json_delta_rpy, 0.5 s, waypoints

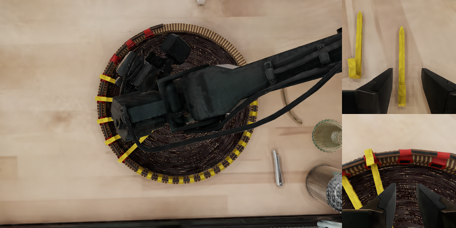R -48 58 62, 37 49 -79, 80 -60 0, 20. L 153 263 39, -18 -61 -77, -96 27 1, 29. Camera -127 -4 701, 0 -1 -100, -2 -100 1

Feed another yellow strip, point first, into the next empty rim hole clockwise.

{"right": {"position": {"x": -0.1, "y": 0.0, "z": -0.2}, "rotation": {"roll": 0.1, "pitch": 0.0, "yaw": -0.1}, "grip": 0.27}, "left": {"position": {"x": 4.4, "y": 0.8, "z": -14.5}, "rotation": {"roll": 0.1, "pitch": -0.5, "yaw": 0.1}, "grip": 0.38}}
